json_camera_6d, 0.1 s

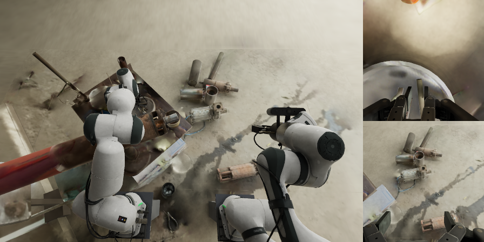R 375 28 761, 2 -10 99, 100 3 -2, 89. L -325 -132 1271, 2 42 91, 20 -89 41, 25. Camera 1121, -2 -41 -91
{"right": {"position": [0.375, 0.028, 0.761], "rotation": [0.025, -0.994, -0.104, 0.999, 0.027, -0.019], "gripper": 0.089}, "left": {"position": [-0.325, -0.132, 1.271], "rotation": [-0.980, -0.169, 0.105, 0.197, -0.890, 0.410], "gripper": 0.025}}

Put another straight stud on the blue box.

{"right": {"position": [0.375, 0.028, 0.762], "rotation": [0.025, -0.994, -0.104, 0.999, 0.027, -0.019], "gripper": 0.089}, "left": {"position": [-0.328, -0.130, 1.278], "rotation": [-0.974, -0.200, 0.110, 0.228, -0.887, 0.401], "gripper": 0.024}}
